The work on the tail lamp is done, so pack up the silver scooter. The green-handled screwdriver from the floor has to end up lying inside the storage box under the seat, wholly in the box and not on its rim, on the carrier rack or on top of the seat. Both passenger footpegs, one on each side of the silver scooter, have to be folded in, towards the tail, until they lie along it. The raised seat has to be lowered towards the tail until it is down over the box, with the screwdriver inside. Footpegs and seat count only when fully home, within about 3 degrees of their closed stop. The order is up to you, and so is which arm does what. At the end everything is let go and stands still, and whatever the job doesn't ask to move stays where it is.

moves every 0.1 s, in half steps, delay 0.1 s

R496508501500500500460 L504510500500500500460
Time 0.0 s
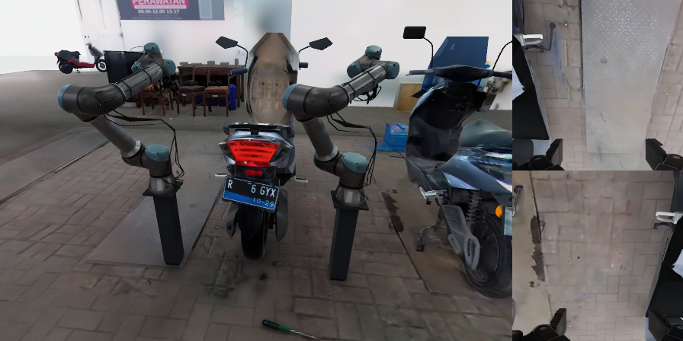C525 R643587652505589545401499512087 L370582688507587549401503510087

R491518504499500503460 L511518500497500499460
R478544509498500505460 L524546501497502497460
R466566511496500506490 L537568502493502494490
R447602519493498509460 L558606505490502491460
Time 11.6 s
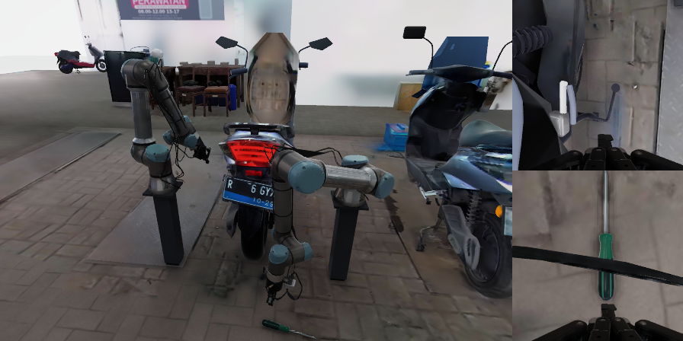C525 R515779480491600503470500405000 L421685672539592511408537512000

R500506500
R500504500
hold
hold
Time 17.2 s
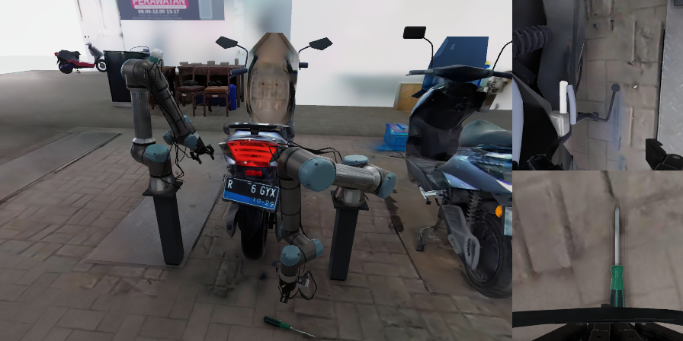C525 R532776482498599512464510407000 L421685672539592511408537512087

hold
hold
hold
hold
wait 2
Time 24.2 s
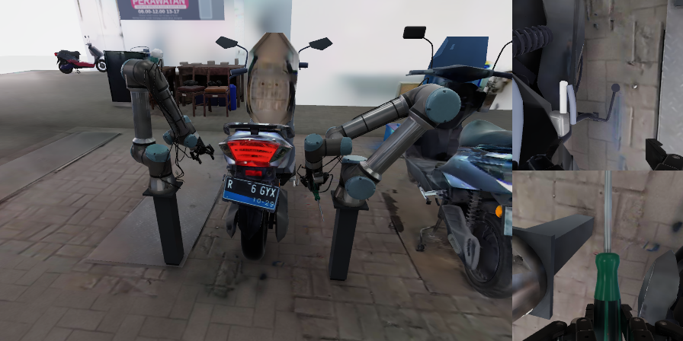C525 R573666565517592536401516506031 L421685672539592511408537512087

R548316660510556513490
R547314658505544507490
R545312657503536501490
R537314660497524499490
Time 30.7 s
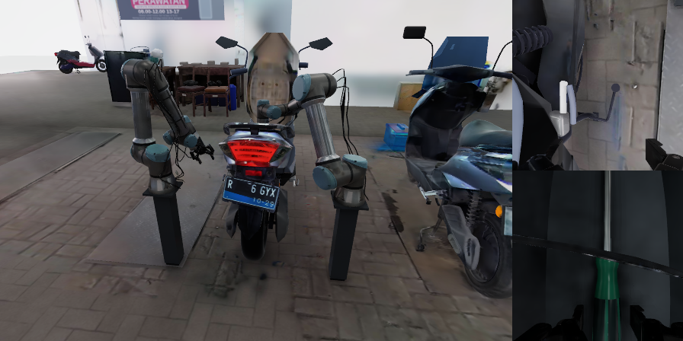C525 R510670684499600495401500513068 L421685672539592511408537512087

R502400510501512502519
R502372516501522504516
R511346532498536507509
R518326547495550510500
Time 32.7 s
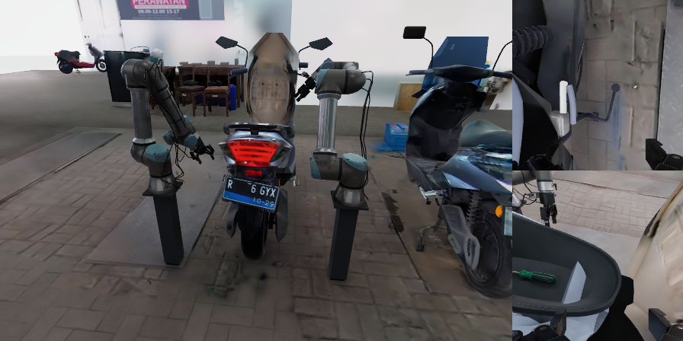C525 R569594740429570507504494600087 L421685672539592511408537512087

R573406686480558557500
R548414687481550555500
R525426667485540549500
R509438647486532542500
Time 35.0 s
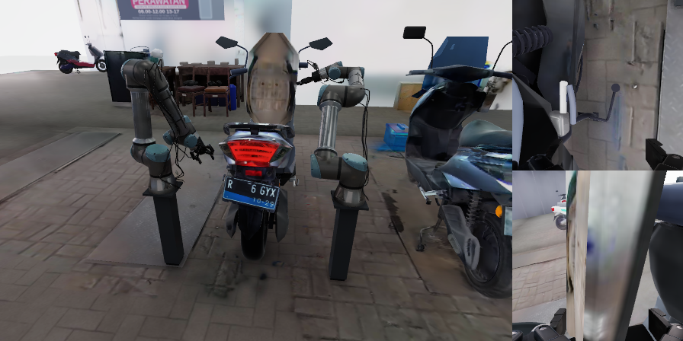C525 R571579780413542527536515592087 L421685672539592511408537512087

R445530519
R452524515
R456522513
R465520509
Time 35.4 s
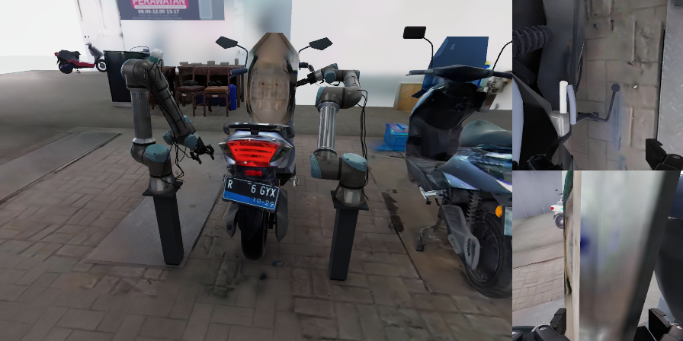C525 R564582783413542527536515592087 L421685672539592511408537512087

R473516508
R483512505
R491510504
R496506501
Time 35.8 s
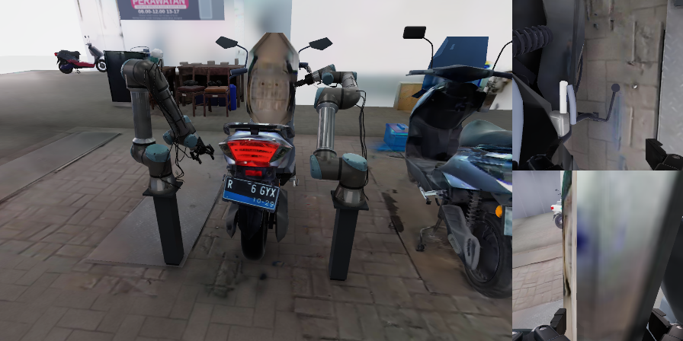C525 R561584783413542527536516592087 L421685672539592511408537512087

R498504501
hold
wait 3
R500500496500500500493
R500498494503500501493
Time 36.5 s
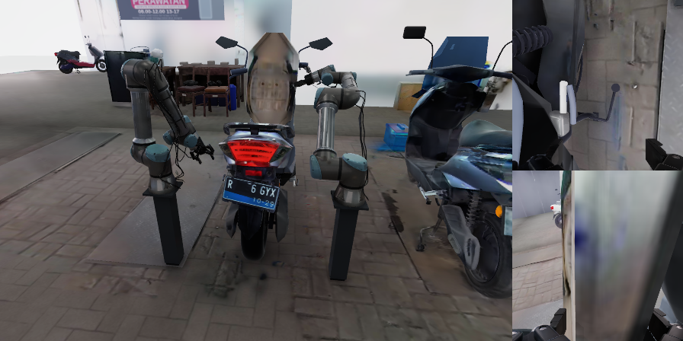C525 R561584784413542527536516592087 L421685672539592511408537512087

R498494479508500499493
R496484467514500499490
R493476445525500497500
R490468425533500496500
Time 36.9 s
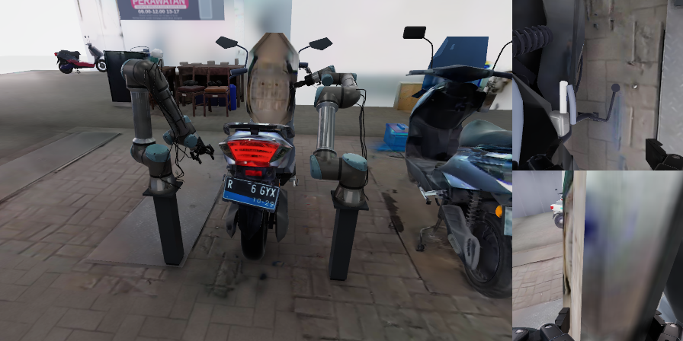C525 R561585782414542528536512592081 L421685672539592511408537512087

R486464400542498496500
R482464383547498494500
R481468370552498495500
R478474362555498493500
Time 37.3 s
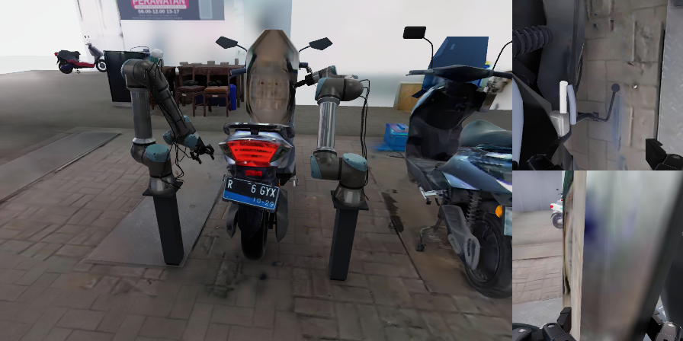C525 R560582772414539534537499593078 L421685672539592511408537512087

R478482356557498492500
R477490354558498494500
R476500352560498494500
R477508354560500494500
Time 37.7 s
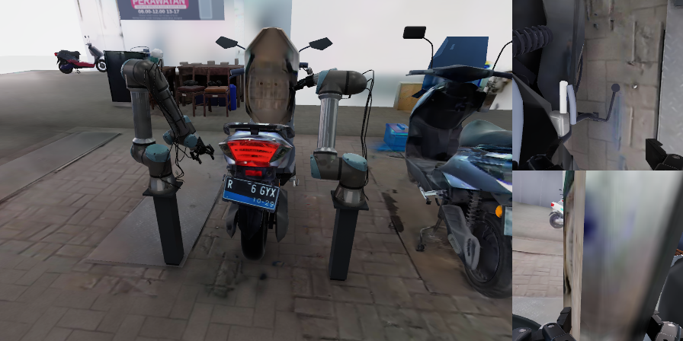C525 R558580754415531543536473589078 L421685672539592511408537512087

R477518354558500494500
R478524356557500492500
R478534358557498492500
R479542360557498492500
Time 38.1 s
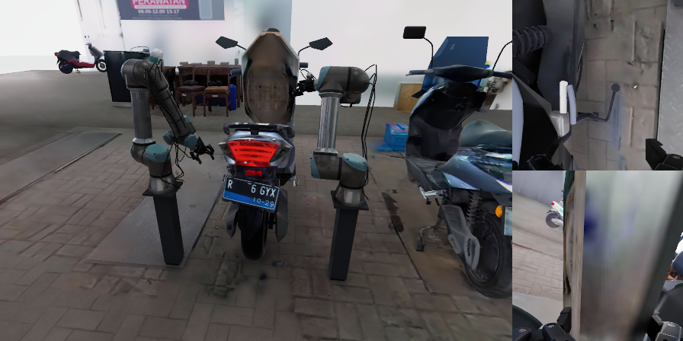C525 R556582740416524549535454581078 L421685672539592511408537512087

R479550364557498492500
R480558368557498492500
R480566373557500492500
R481572376557500492500
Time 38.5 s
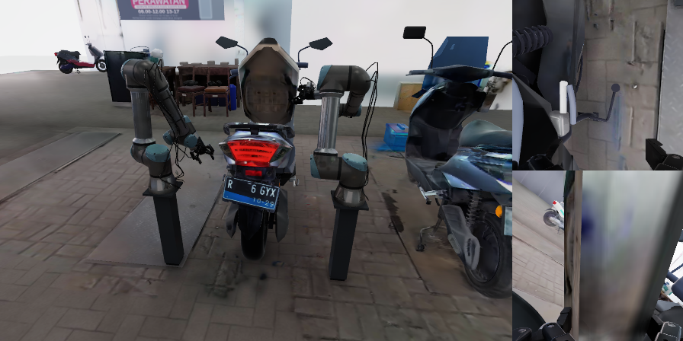C525 R554589722417513554533432566078 L421685672539592511408537512087

R482580383557498492500
R483586386557498492500
R484592394557498492500
R486596400555498493500
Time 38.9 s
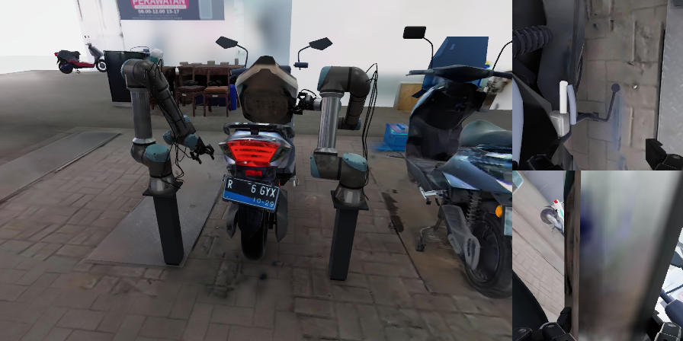C525 R552599709417502556530418548078 L421685672539592511408537512087

R487594413552500495500
R489590423549500494500
R492578436543500494500
R492570447536500494500
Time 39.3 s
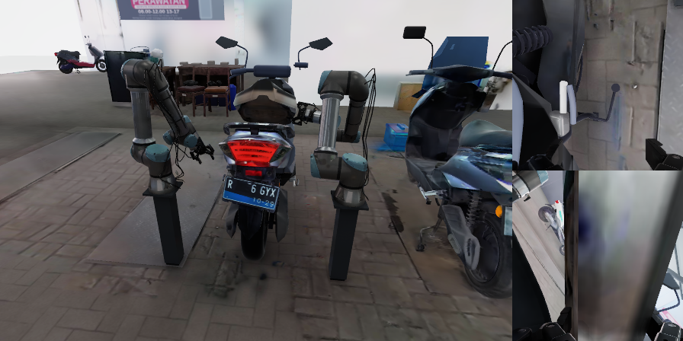C525 R550609700417493555529410532078 L421685672539592511408537512087

R495556459528498495500
R496546467525498497500
R497534475518498497500
R498524484514500499500
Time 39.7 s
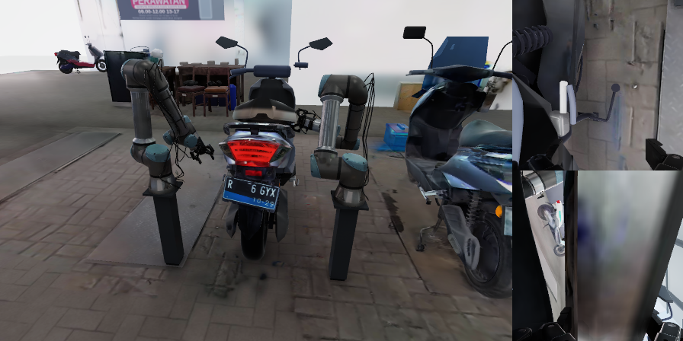C525 R550616695417488554527406520078 L421685672539592511408537512087

R498514490508500499500
R498508494
R499504496
hold
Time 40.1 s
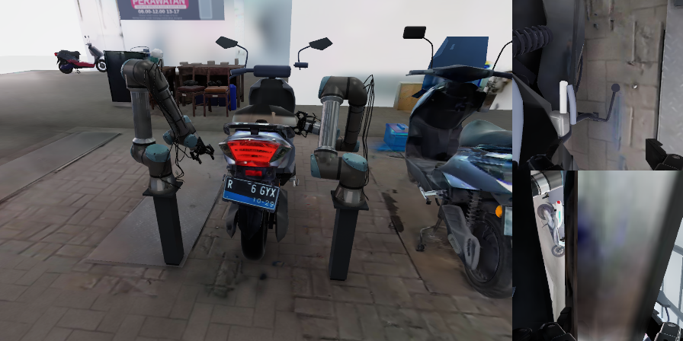C525 R549619693417486553526405516078 L421685672539592511408537512087

hold
hold
hold
R500498500502500499509
R500498500502500499509
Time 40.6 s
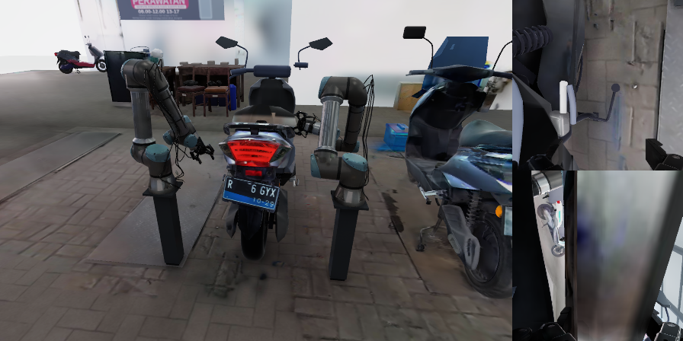C525 R549619693417486554526405516078 L421685672539592511408537512087

R504500500502500499509
R509500501502502499509
R525504503500504500500
R540508504500508500500
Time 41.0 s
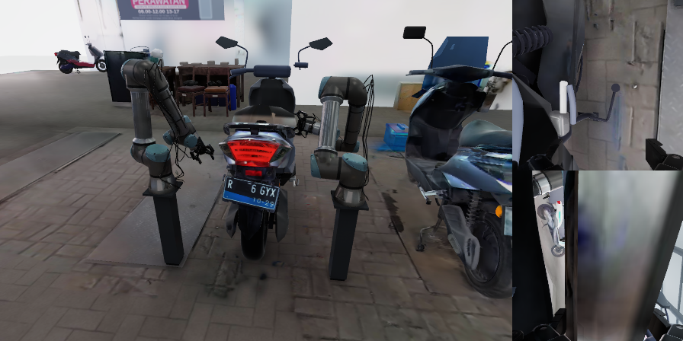C525 R550619693417486554526405515087 L421685672539592511408537512087

R562514506500514500500
R582518506500518500500
R604518508498522501500
R620518511498526501500
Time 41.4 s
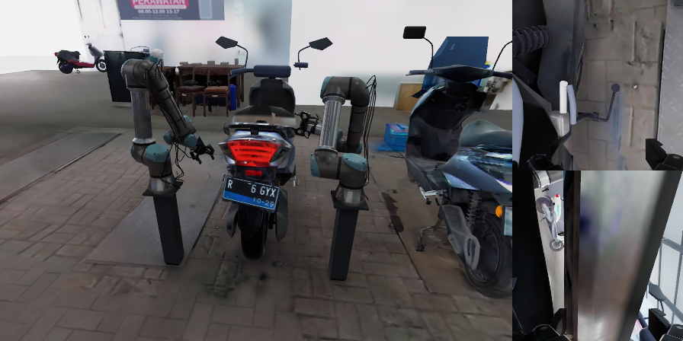C525 R557620693420486558527405513087 L421685672539592511408537512087

R627514510498528501500
R627512510500528500500
R606508508500524500500
R585504507500518500500
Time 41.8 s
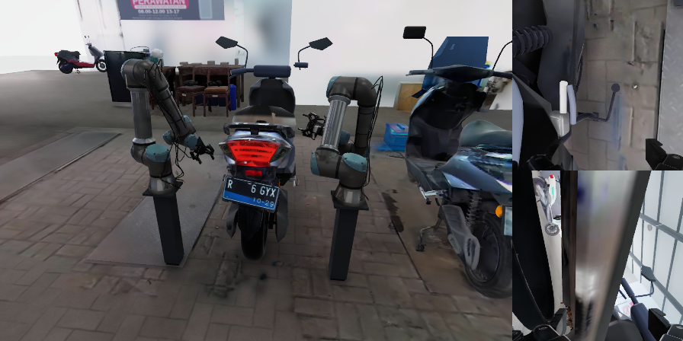C525 R570622694426486566528405511087 L421685672539592511408537512087

R557502503500512500500
R536500503500508500500
R520500501
R511500500
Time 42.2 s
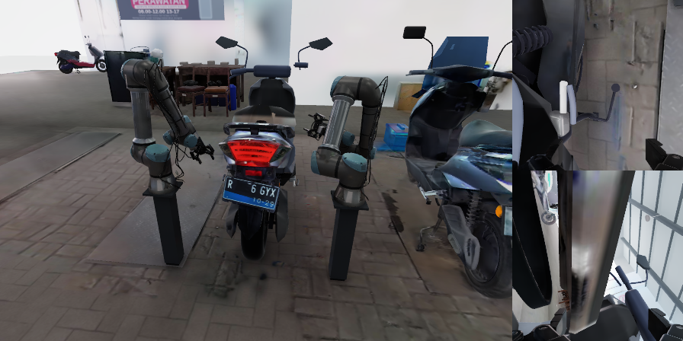C525 R578622695430486570529405509087 L421685672539592511408537512087

R507500502
R504498500
hold
hold
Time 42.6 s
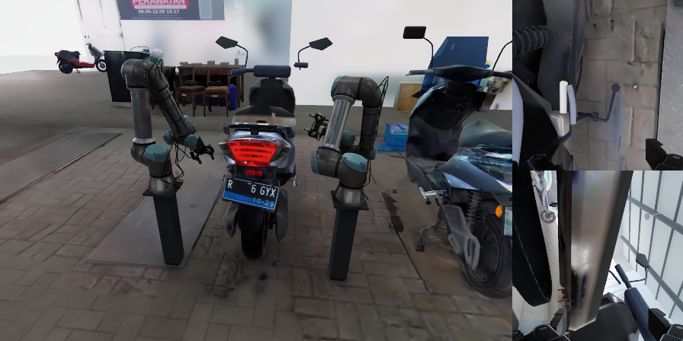C525 R579622695431486571529405509087 L421685672539592511408537512087

hold
hold
hold
hold
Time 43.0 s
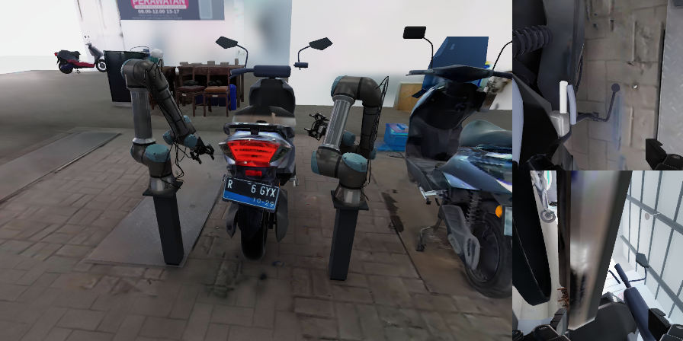C525 R579622695431486571529405509087 L421685672539592511408537512087

hold
hold
hold
hold
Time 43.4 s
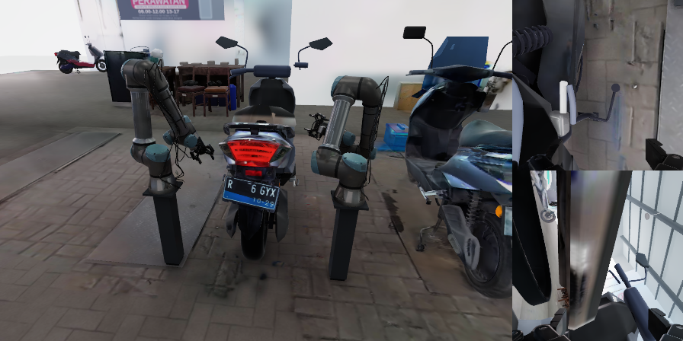C525 R579622695431486571529405509087 L421685672539592511408537512087

hold
hold
hold
hold
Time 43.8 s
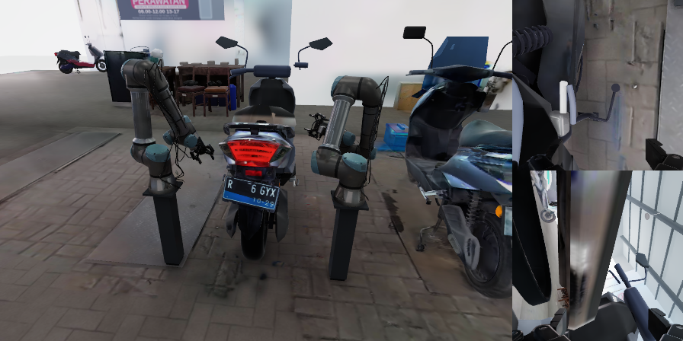C525 R579622695431486571529405509087 L421685672539592511408537512087

done
